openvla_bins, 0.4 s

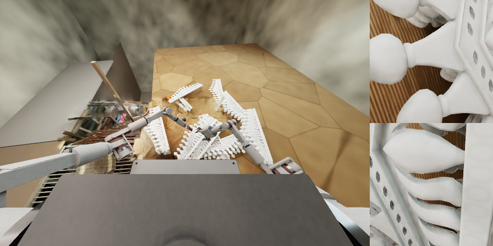R 125 115 909, -39 30 87, 68 73 6, 78. L 39 54 949, 61 46 65, 57 31 -76, 78. Base. Camera 955, 0 -59 -81

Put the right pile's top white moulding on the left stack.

128 128 128 128 128 128 255 128 128 128 128 128 128 255 126 144 132
